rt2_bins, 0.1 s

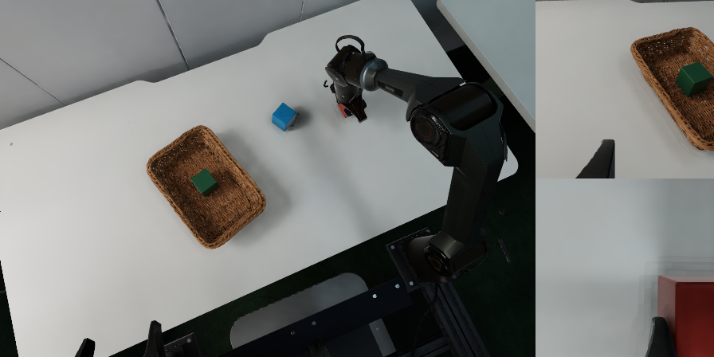R 420 -345 47, 1 -34 -94, -100 0 0, 49. L 111 274 301, 83 -18 -52, -17 -98 7, 98. Camera 146 20 768, 22 -9 -97, -39 -92 0

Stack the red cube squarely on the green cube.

0 128 135 135 128 130 138 190 128 128 128 128 128 128 0
